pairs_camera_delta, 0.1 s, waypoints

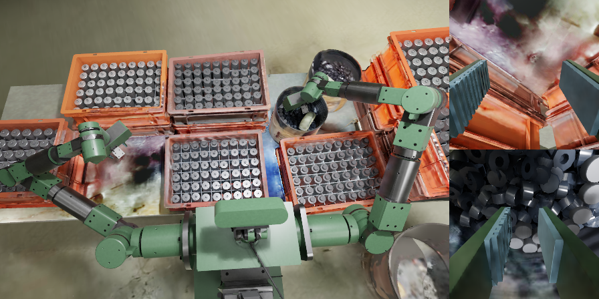R 315 -188 1155, -5 20 98, -93 36 -12, 22. L -401 1 953, -14 21 97, -69 68 -25, 59. Camera 1128, -1 -35 -94

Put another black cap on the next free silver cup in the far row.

R: position x=+0 y=+2 z=+8 rotation rx=+0.2 ry=-0.2 rz=-0.3 grip=+1 | L: position x=+2 y=-1 z=+1 rotation rx=-0.1 ry=+0.0 rz=+0.1 grip=+1
